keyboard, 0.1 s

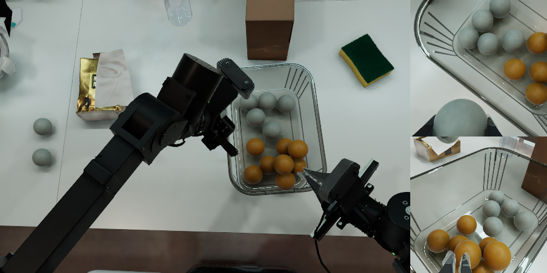R 127 710 113, -69 37 62, 66 -2 75, 6. L -41 670 217, 27 91 32, 65 7 -76, 33. Camera 845, -8 96 26, 100 8 0

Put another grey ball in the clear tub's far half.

R> a1 L> d23 f9 w8 i1 e3 x11
